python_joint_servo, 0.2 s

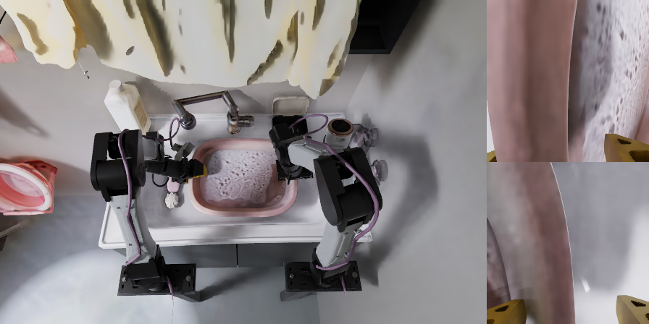R joints 17 105 57 -37 19 16, 319 -191 13, 18 -29 -94, -3 -96 29, 54. L joints 5 124 61 -30 54 7, 334 127 -13, 5 -81 -58, -3 -58 81, 37. Camera -106 3 907, 47 -2 -88, -2 -100 1
right.servo_j([0.292, 1.827, 0.994, -0.643, 0.333, 0.276])
right.gripper.move(0.054)
left.servo_j([0.092, 2.165, 1.065, -0.525, 0.948, 0.128])
left.gripper.move(0.037)

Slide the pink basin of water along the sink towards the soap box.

right.servo_j([0.221, 1.801, 0.936, -0.653, 0.381, 0.207])
right.gripper.move(0.052)
left.servo_j([0.014, 2.125, 1.020, -0.425, 1.076, 0.042])
left.gripper.move(0.036)
